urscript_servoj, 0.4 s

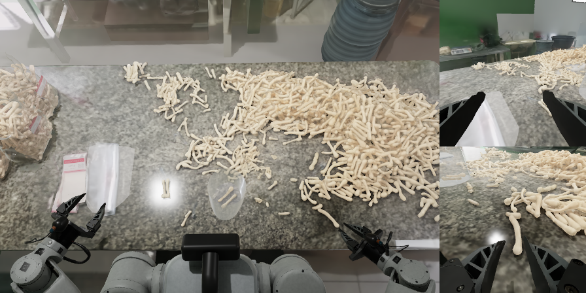R joints -156 -52 146 -93 38 -10 70, 195 -460 57, 69 51 -52, 60 -80 0, 32. L joints 128 -76 -163 -123 -29 28 -77, 257 399 226, 88 -39 -26, -41 -91 -3, 82. Camera -23 -37 1195, 44 2 -90, 0 -100 -2
servoj([-2.7198, -0.9097, 2.5399, -1.6208, 0.6640, -0.1698, 1.2247]) # right
rq_move(157) # right
servoj([2.2385, -1.3330, -2.8401, -2.1488, -0.5019, 0.4868, -1.3364]) # left
rq_move(0) # left

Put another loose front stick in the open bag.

servoj([-2.7119, -0.9123, 2.5343, -1.6063, 0.6654, -0.1826, 1.2234]) # right
rq_move(154) # right
